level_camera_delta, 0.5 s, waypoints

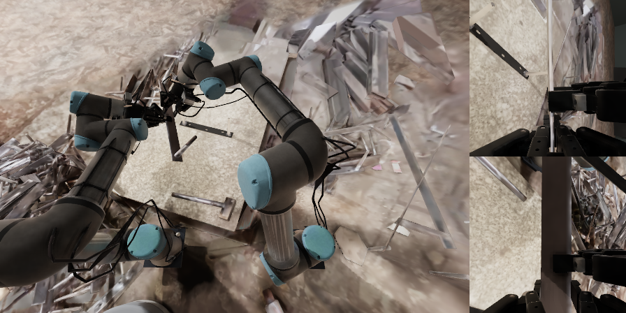R -293 672 599, -59 79 -17, -75 -61 -24, 42. L -293 674 561, 76 60 24, 58 -80 15, 7. Camera 1077, -2 87 49, 100 2 0

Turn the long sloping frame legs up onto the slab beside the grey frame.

R551536553525447457460 L566532555526446455494
